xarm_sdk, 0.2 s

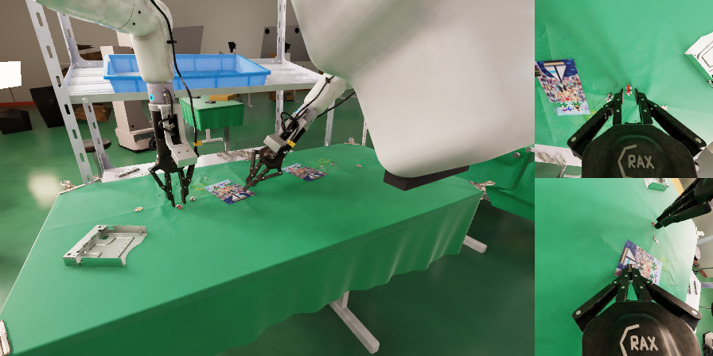R 340 90 22, 2 71 -71, 73 48 50, 0. L 355 288 20, -3 0 -100, -18 98 0, 26. Camera -345 385 381, 81 -43 -40, -47 -88 0
right.set_servo_cartesian([340.0, 89.5, 21.9, 144.9, -30.0, 142.6])
right.set_gripper_position(0)
left.set_servo_cartesian([354.7, 288.3, 20.3, 180.0, -1.6, -169.8])
left.set_gripper_position(221)

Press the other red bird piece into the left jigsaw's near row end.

right.set_servo_cartesian([340.2, 89.6, 22.0, 145.0, -30.0, 142.5])
left.set_servo_cartesian([354.5, 288.1, 15.2, 180.0, -1.6, -169.8])
left.set_gripper_position(222)
